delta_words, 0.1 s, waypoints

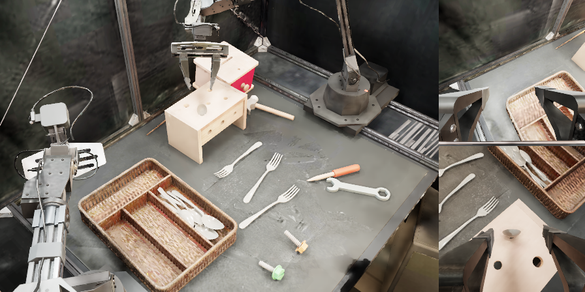R -52 710 968, 3 61 -79, -99 -9 -11, 49. L -322 697 675, -23 65 72, 95 0 30, 60. Camera 917, 0 69 72, 100 0 0

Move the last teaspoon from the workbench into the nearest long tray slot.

R down 14 away 8 tipnear 7 cw 1 tipright 6 open 1 L near 1 cw 1
